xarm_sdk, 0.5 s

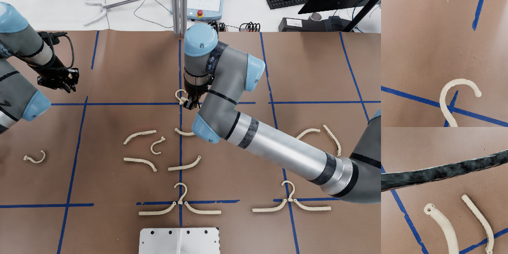R 535 -65 129, 0 0 -100, -88 47 0, 11. L 606 389 125, 0 0 -100, 26 -96 0, 17. Camera 190 -22 798, 36 -3 -93, -3 -100 2
right.set_servo_cartesian([534.6, -64.8, 129.1, 179.9, -0.3, -118.1])
right.set_gripper_position(108)
left.set_servo_cartesian([606.4, 388.5, 124.7, 180.0, -0.2, 15.3])
left.set_gripper_position(166)

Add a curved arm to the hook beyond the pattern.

right.set_servo_cartesian([542.9, -29.7, 107.0, 179.9, -0.4, -111.6])
right.set_gripper_position(0)
left.set_servo_cartesian([606.2, 392.4, 96.3, 180.1, -0.2, 15.3])
left.set_gripper_position(0)
